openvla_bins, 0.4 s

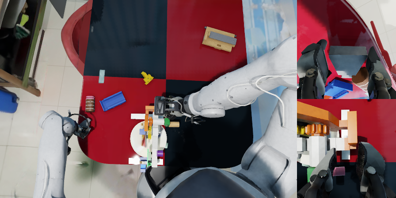R 51 44 819, -69 15 71, 4 -97 24, 30. L -334 151 946, 4 22 98, -84 -52 15, 55. Camera 994, 0 -22 -97

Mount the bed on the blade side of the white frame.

151 97 139 134 134 168 73 150 135 120 141 158 150 29
